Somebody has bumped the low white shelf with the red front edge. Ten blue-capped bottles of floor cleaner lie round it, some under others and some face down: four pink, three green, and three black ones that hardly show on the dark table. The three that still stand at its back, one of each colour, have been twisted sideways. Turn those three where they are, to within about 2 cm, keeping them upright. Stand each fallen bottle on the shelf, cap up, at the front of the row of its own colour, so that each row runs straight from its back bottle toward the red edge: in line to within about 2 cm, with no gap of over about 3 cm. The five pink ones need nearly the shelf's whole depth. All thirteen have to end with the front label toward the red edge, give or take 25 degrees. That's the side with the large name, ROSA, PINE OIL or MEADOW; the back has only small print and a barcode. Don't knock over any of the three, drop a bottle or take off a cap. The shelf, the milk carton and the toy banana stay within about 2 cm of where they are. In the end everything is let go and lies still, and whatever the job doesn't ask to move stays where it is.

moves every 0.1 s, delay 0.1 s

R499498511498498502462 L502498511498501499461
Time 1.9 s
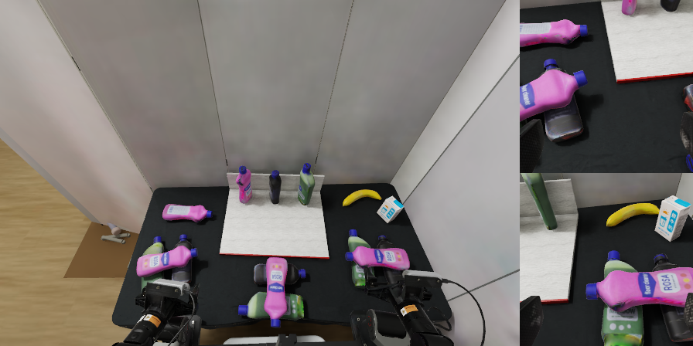C550 R594682311501552585600505495100 L446683302514559579599495486100

R498496522497496503462 L503495522496501498461
R494492538495494505478 L507491540495501497477
R492488550495493505500 L510487552494500496500
R486485561495493505500 L516484562495499496500
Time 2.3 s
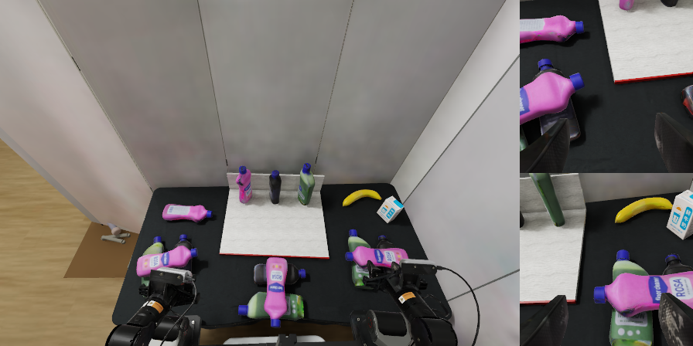C550 R591682320494558581600510501063 L448683311516566574599492485062

R480483568495494504500 L521482568495498497500
R473484574495497502500 L526482574496495498500
R469484577497500500500 L530483577497493499500
R466486579498502499500 L534485580499492500500
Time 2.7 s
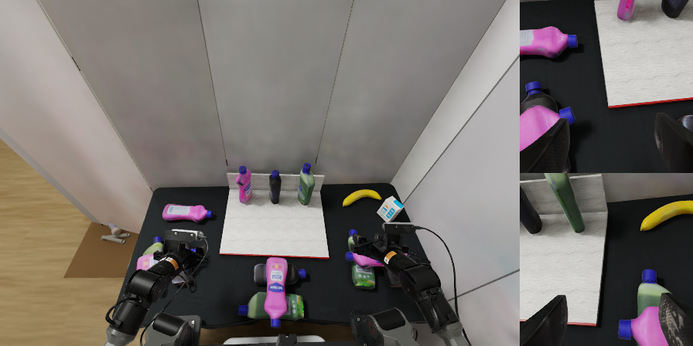C550 R582678342486565575599514506063 L454678334515572568599490490062

R463487578499503498500 L537487580500492501500
R460490578500504497500 L540489580501491502500
R458492577502505496500 L541490579502490502500
R458495577503506496500 L541493579503489502500
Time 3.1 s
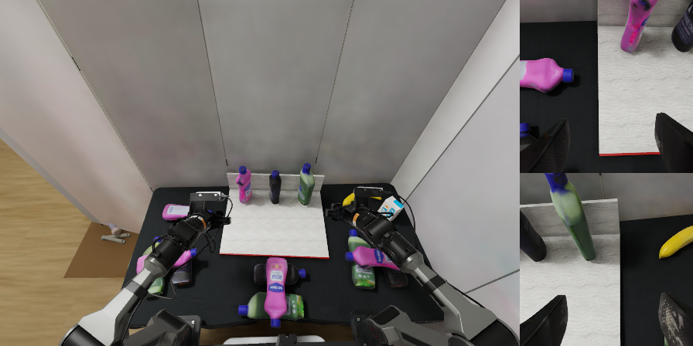C550 R568676368491568573599511502063 L466676361505574567600493500062

R458495576504507495500 L541494577504488503500
R462499571505509494500 L538498574505487504500
R466501567506510494500 L536501572505486504500
R474504557506509494500 L529503562506486504500
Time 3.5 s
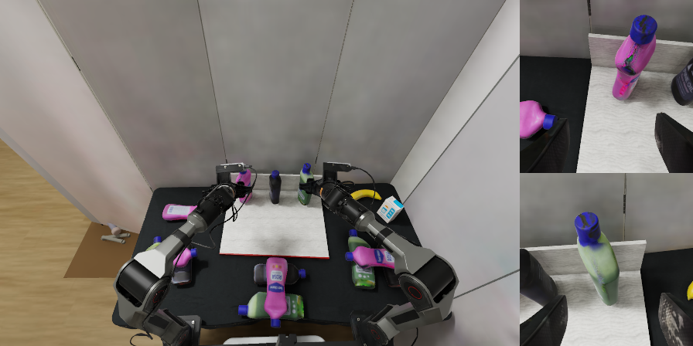C550 R553676392501564577600506494063 L479676388493571570599497513062

R480504549506509494500 L523504552506487504500
R488504536505507495500 L516505539505489504500
R493503526504506496500 L511505530504491503500
R498501515502504497500 L506503517503494502500
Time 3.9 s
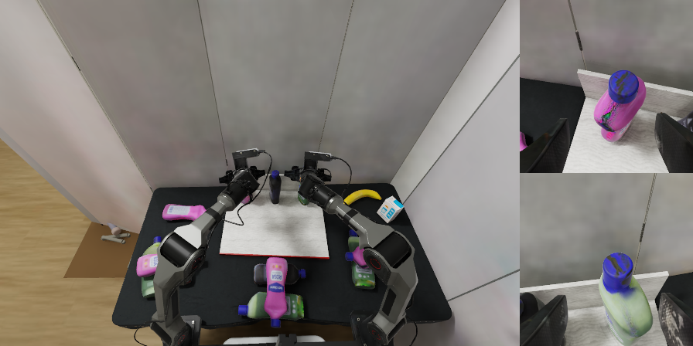C550 R546678406509560580599503487063 L485678404481567572597500525062

R501500507501503498500 L503501508502497501500
R502499503 L501499502
R502499502 L501498501
R502499502 L502498500
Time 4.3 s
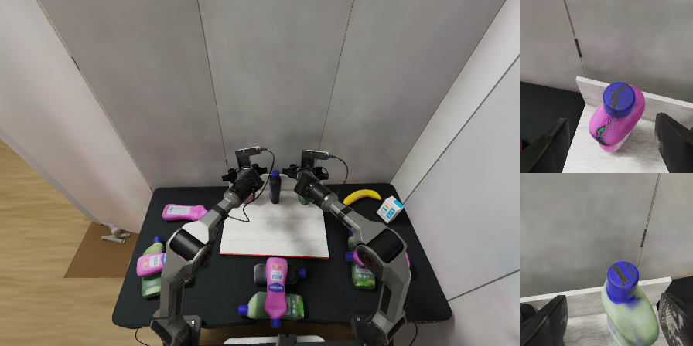C550 R546678407511559580599502485063 L485679405479566572596501527062

R502499501 L502498500
hold
hold
hold
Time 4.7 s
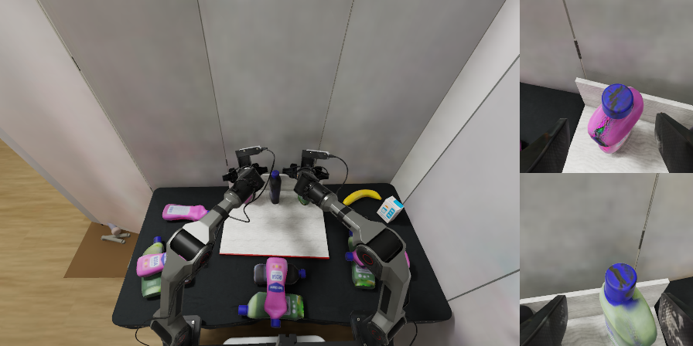C550 R546678408512559580599501484063 L486678405479565573596501528062

hold
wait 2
R503507510 L498507510
R506513519 L497515519
R508517525 L496520525
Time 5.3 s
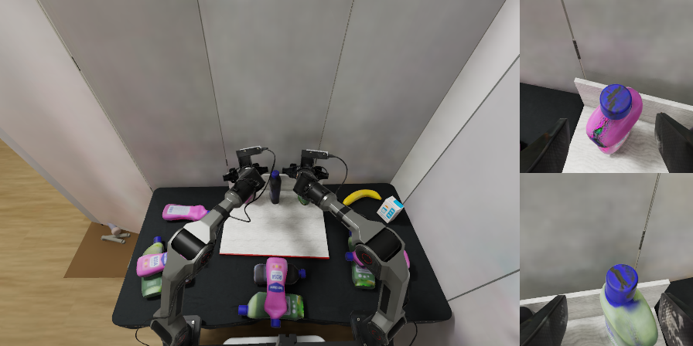C550 R546680409512559580599501484063 L486680407478565573596501528062

R510518527 L495521527
R508514524 L495516523
R505510520 L496512519
R503506515 L497507514
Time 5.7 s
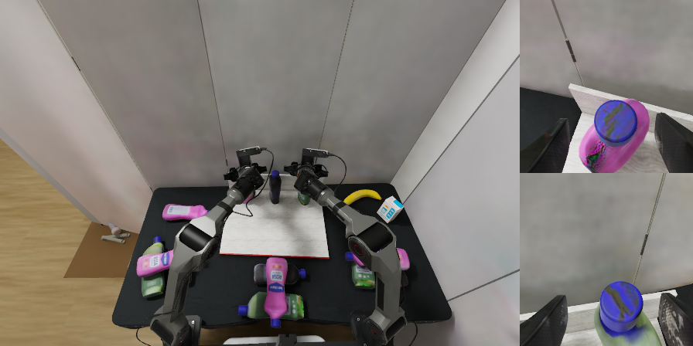C550 R549686417513559579599500483063 L484687414477566572596502529062

R502504511 L498504511
R501502506 L499502508
R500501504 L500500505
R500500502501498501460 L500500504500501499460
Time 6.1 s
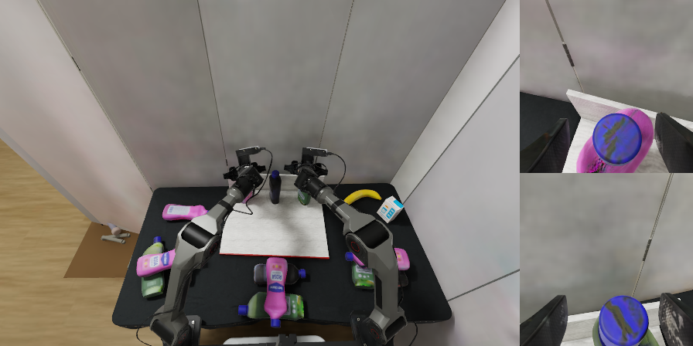C550 R549687419513559580599500484063 L484689416477565572596502529062

R500500502501498501460 L500499503500501499460
R500500502501499501460 L500499503500501499460
R500501501500499500471 L499500502500501499470
R500501501500499500471 L499500501500501499470
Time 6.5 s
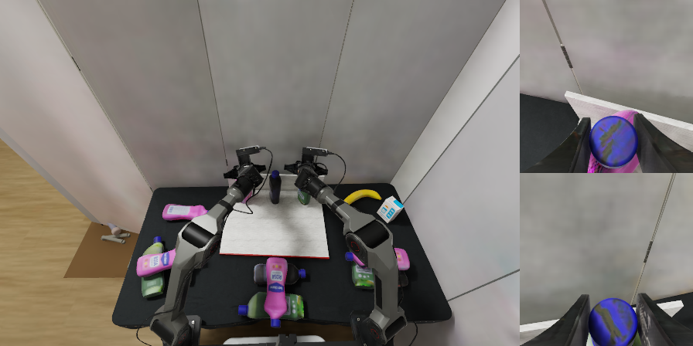C550 R549687420513559580599501484030 L484688417478565572596501528030

R500500500500499500471 L500501501500501499470
hold
hold
R500493498 L500493498501500500490
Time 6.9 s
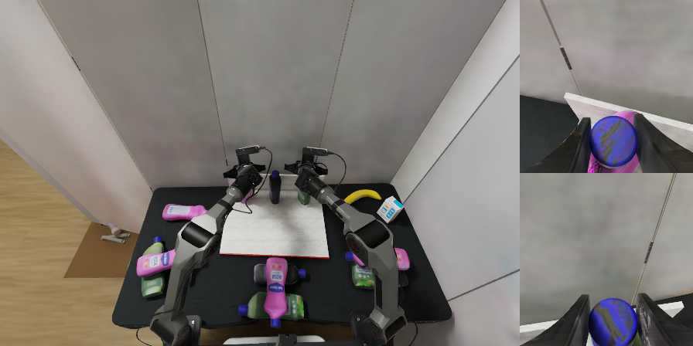C550 R549687420512558580599501485030 L484688417479565573596501527030

R500485497501500500490 L500485497
R499482496502495500490 L500483496502504500490
R498480495502491500490 L500480496502509500490
R495481495502481500490 L502481497502519500490
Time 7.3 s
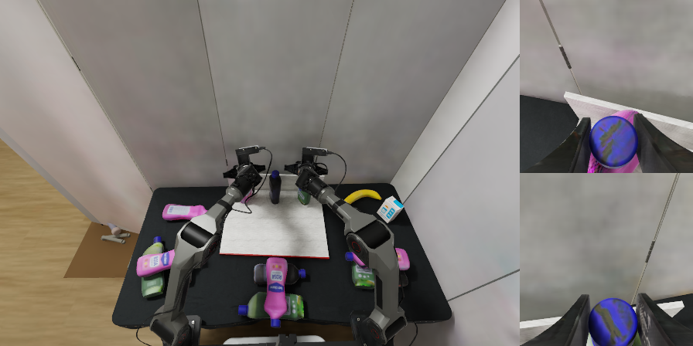C550 R549687419509559580599500489030 L484688416481566573597501524030

R493481496503473501490 L504481498503528500490
R492481496503468501490 L506481499504533499490
R491480497504467501490 L507481499504534499490
R490481496504470501490 L509480499504534499490
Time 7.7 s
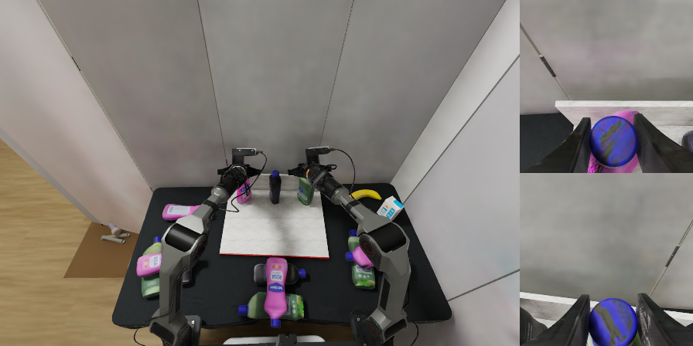C550 R548687418483561577598501521030 L482688416505568573600501492030

R491480497505478501490 L509481498505523499490
R490481496505476501490 L511481497505523498490
R489481494504473502490 L512481497504525497490
R488481493504468502490 L512481497504531497490
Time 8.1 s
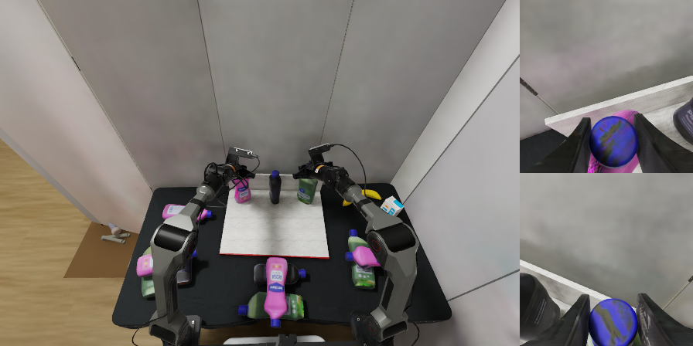C550 R547687417463561570588500547030 L483688415526568569593501464030

R488481491504464503490 L512481497504534497490
R487481492504463503490 L513481497504535497490
R488481492504470503490 L513481497504528497490
R489481493504477503490 L512480496503520497490
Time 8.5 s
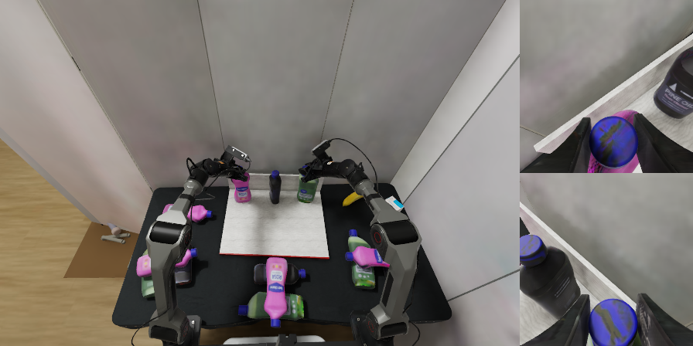C550 R546687415440561551566502575030 L483688415549567555575500434030

R491481495503487503490 L511480496503511497490
R491481496503492503490 L511481496502505497490
R492482497503496503490 L510481497502502496490
R493481498503497503490 L510481497502502496490
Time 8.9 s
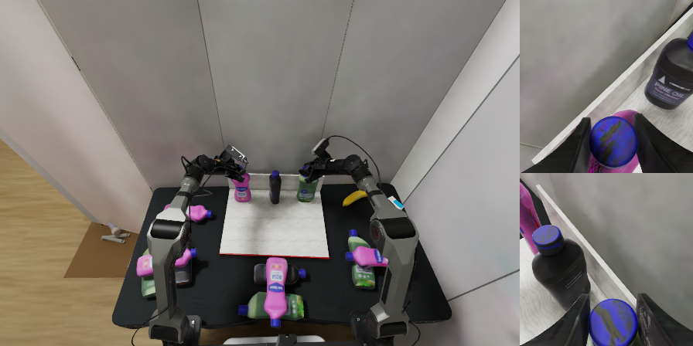C550 R546687414435561546558501581030 L483688415553567551569500428030

R493482498502498504490 L510481497502502496490
R493482498502498504490 L508481498503501497490
R494482499502499503490 L506483500503500498490
R496483501503500502490 L503486502503500498490
